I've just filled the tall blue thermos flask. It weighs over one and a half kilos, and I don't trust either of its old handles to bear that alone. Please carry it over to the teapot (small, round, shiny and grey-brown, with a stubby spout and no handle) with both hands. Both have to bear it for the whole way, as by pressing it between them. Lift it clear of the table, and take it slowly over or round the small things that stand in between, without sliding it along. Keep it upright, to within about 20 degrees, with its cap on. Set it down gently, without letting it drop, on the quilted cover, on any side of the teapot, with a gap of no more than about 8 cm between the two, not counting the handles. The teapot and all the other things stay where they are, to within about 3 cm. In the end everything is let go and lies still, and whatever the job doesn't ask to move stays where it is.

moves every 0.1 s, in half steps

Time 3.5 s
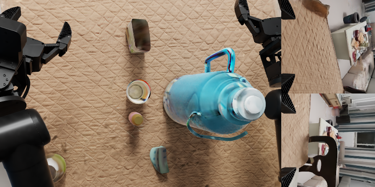C581 R611675329488524596599497513105e621640183 L468674302522556580596502473105e478640171

R499496492500494500500 L509496494502504498500
R499492482500490502500 L520490486504508497500
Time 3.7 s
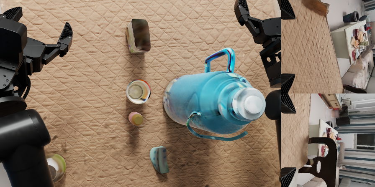C581 R610674328486524596599498515105e622640182 L469674301524555580596501471105e478640171

R501486463503480504500 L536486473505514495500
R501482451503474504500e579480465 L550482464506520491500e465484454
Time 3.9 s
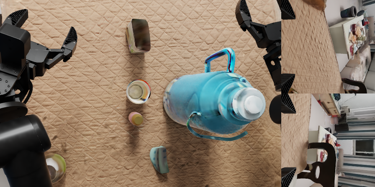C581 R609673324477523595597500523105e627639179 L474672299530552580594499465105e477639167

R508482444502472502500e587474465 L555482459508522490500e458480449
R499482441502468502500 L557486457509524492500
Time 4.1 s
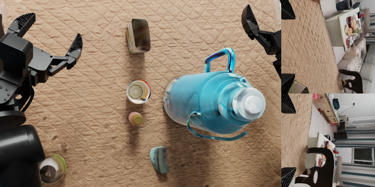C581 R609670318467521592594500534105e635637176 L479670295538548579591497458105e473637163

R497488452503474504500 L552490464505520493500
R506486454502476502500 L551490466505518493500
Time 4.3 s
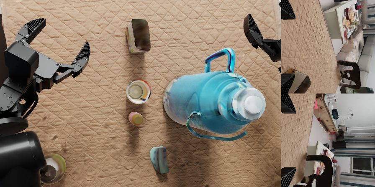C581 R609669314458520589591501542105e639635173 L484669291545546577587496452105e472636159

R502486447503472504500 L559484465508522490500e474482468
R508488454502476502500 L553492466506518491500e470480471
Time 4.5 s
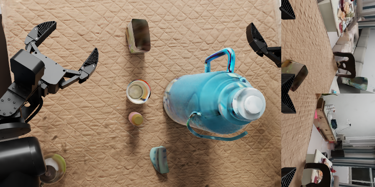C581 R608667308449518584586502551105e642633172 L490666288552541575583494445105e470635157

R508490454502476502500 L548496465505518495500
R504488446503472504500 L560494462507522493500
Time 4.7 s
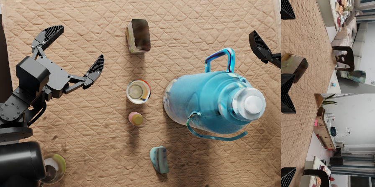C581 R608666305443517580582502557105e645632171 L493666286556540573581494442105e469634155

R508492454503478504500 L553492468507520493500
R508494454503478504500 L553494466506518491500
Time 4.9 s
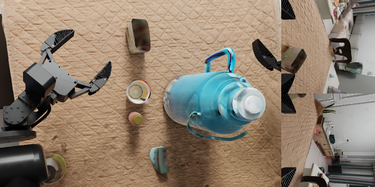C581 R608664298434515574575503566105e648630170 L500665282564535569575494434105e468633153

R504492446503472504500 L558492463506522491500e483488487
R508494456500476502500 L551496466504518491500e480488492
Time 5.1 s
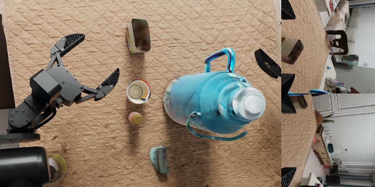C581 R608664293427513567568504573105e650628170 L506663278569531565570493429105e467632152

R508494456500476502500 L551496466505520493500
R502492447503472504500 L562496460506522491500
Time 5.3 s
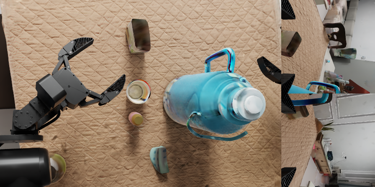C581 R608663289422512561562504578105e651627170 L510663276573529562566493425105e466631151

R506494454503478504500 L553496468507518493500
R504494455503478504500 L553498466506518491500
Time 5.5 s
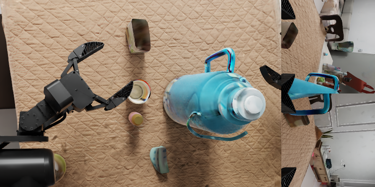C581 R608662284417511554555504583105e652627170 L515662272578525557560493421105e466631151

R500494447503472504500 L558494461508522490500
R502496457502476502500 L551496466506520491500
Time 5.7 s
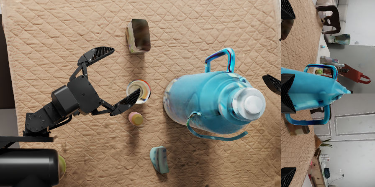C581 R608661277411509544545504589105e654626171 L522662268584520550552494415105e467632151

R500496457503476504500 L550496464504518491500
R496494446503472506500 L558494461506520491500e495500507
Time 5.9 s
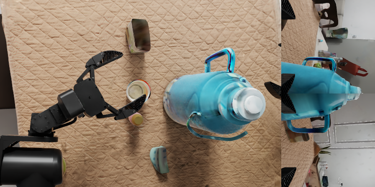C581 R608661274408507538538503592105e654626172 L525662265587517547548494413105e467632151

R498498456503476504500 L552494464506518491500e495500507
R498498456503476504500 L548498461507520493500
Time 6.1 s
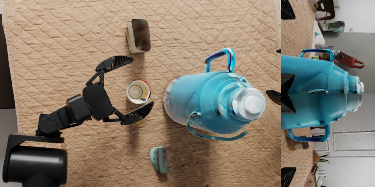C581 R607661267404505527527503596105e654626174 L532661260591512540540495409105e467632152

R495496450503472504500 L551496456508522490500
R496498456503476504500 L546496461506520491500
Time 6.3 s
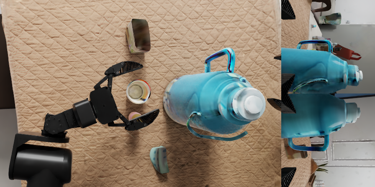C581 R607660262402503518518502598105e654626175 L537660256594509533533496406105e467632153

R495498464502480502495 L537498467505516493500
R494500469502482502495 L529496470505512495500
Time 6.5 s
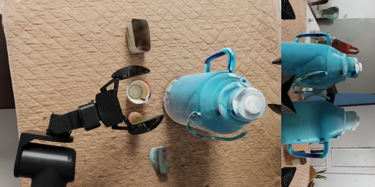C581 R606660258401503511511502599104e654626176 L540660252596506528528497404105e468633153

R495498472502484502500 L525498471505510495500
R496498478500488502500e517488513 L522498476503510495500
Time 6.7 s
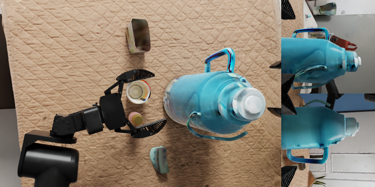C581 R605660255400501506506501600101e655625177 L542660250597504525525498403105e469633153

R497498482500490502500e521484512 L517500481501508496500
R500504488 L510498490
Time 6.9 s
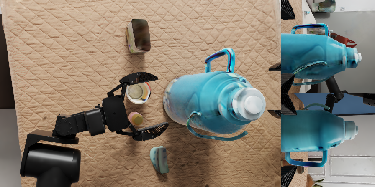C581 R605660254400501503503501600101e656624178 L544660248597503522522499403105e469633153

R498502490500496500500 L506498491502504498500e489498504
R498500490500494502500 L508498488e489498506
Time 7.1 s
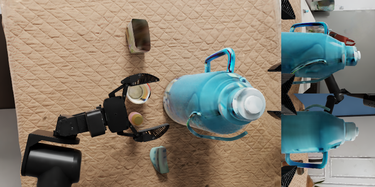C581 R605660253400501501501501600101e656624179 L544660247598502521521499402105e468633154

R498500488502492502500 L508500486502506498500
R498500490502494502500e517486513 L508498486502506498500
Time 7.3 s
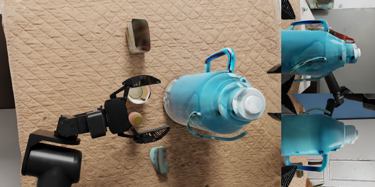C581 R605660252400500499499500600101e657624179 L545660246598501519520499402105e468633154

R498500488500494502500e521482512 L508500486502506498500
R500504490 L504498491
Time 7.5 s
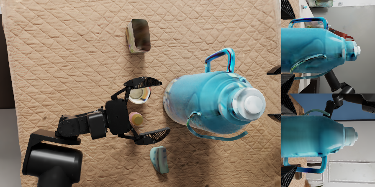C581 R605660251400500497497500600101e658622181 L545660244598501518518500402105e468633154

R499502496
hold
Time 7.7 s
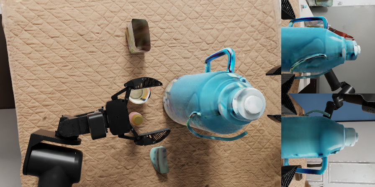C581 R604660250400500497497500600101e659622181 L546660244598500518518500402105e468633154

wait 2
R489498496 L512498498
R476496490 L522496498
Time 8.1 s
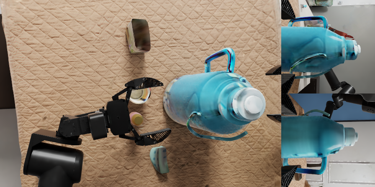C581 R604660251400500497497500600101e659622181 L546660244598501517517500402105e468633154

R457496486 L534494498
R448498481 L540494499
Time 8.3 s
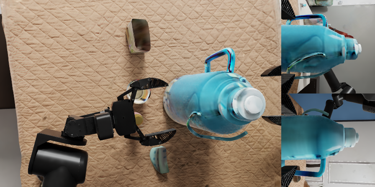C581 R599659249400500497497500600101e659622179 L550660244598501517517500402105e469634154

R442498482e510490486 L547494499
R440498485500500500500e508492488 L549494501
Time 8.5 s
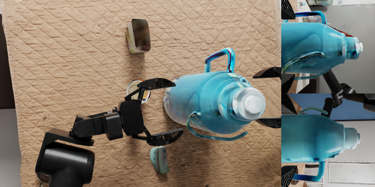C581 R593659248400500498498500600101e660621177 L555659244598501517517500402105e471634154

R443498486 L545494504e505506513
R447498490 L540496505e499506518
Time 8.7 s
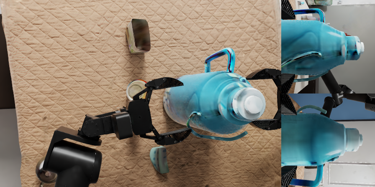C581 R589659247400500497497500600101e660621177 L558659244598500518518499402105e472635155

R460500493 L531498502
R469500496 L523500502
